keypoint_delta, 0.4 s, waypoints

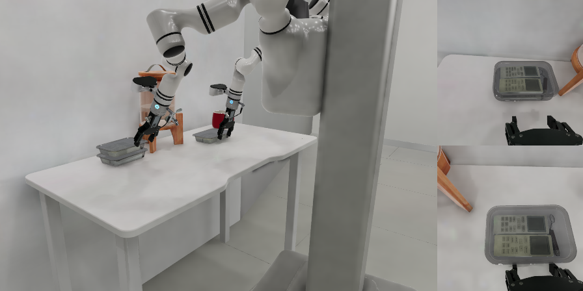R 28 392 1496, -21 96 17, 60 -1 80, 62. L -266 327 1169, -44 85 30, 56 -1 83, 62. Camera 425, 0 28 96, 100 0 0

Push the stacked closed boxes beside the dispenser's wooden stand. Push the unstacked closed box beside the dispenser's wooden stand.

R471511524474488516472489517 L500500500
